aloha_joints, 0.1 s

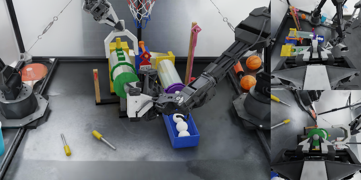R joints 36 24 3 -81 77 39, -115 37 214, 69 67 -26, 34 1 94, 22. L joints -1 -20 7 -1 57 -13, -7 67 375, -3 -71 -70, -97 -15 19, 16. Camera -830 7 729, 81 1 -59, 1 -100 0
[-0.016, -0.342, 0.123, -0.023, 0.999, -0.227, 0.20, 0.635, 0.414, 0.060, -1.412, 1.343, 0.674, 0.28]

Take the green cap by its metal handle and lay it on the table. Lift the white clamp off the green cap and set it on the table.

[-0.069, -0.384, 0.115, 0.044, 1.109, -0.362, 0.00, 0.645, 0.390, 0.070, -1.302, 1.282, 0.778, 0.00]
